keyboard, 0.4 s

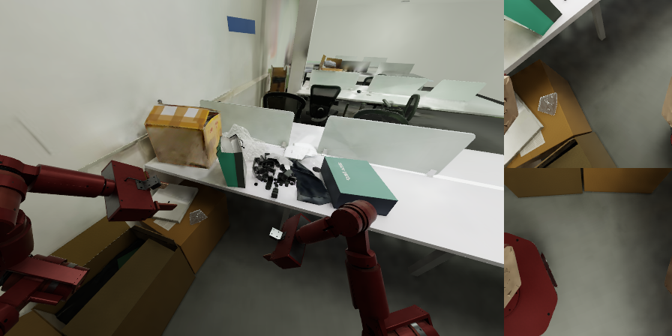R 81 543 260, -45 87 22, 44 -1 90, 74. L -244 361 318, 43 74 51, 55 23 -80, 74. Base. Camera 702, 1 62 78, 100 -2 0

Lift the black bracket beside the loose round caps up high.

B 19 -7 0.1
